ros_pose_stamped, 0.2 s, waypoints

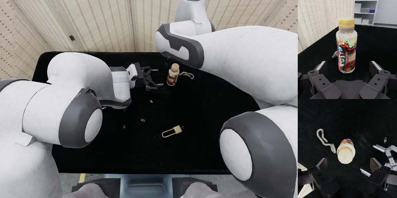R 608 -157 207, 0 0 -100, -65 76 0, 85. L 588 -81 92, 26 -90 -34, -96 -28 1, 85. Camera 135 -25 852, 40 0 -92, -1 -100 -1
right_pose: {position: {x: 0.6083, y: -0.1572, z: 0.2073}, orientation: {x: 0.349, y: -0.937, z: -0.002, w: 0.001}}
right_gripper: {position: 0.0849}
left_pose: {position: {x: 0.5880, y: -0.0809, z: 0.0921}, orientation: {x: 0.656, y: -0.492, z: 0.456, w: 0.347}}
left_gripper: {position: 0.0850}

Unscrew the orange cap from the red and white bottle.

right_pose: {position: {x: 0.6088, y: -0.1588, z: 0.2066}, orientation: {x: 0.349, y: -0.937, z: 0.000, w: 0.003}}
left_pose: {position: {x: 0.5891, y: -0.0817, z: 0.0917}, orientation: {x: 0.656, y: -0.491, z: 0.456, w: 0.347}}
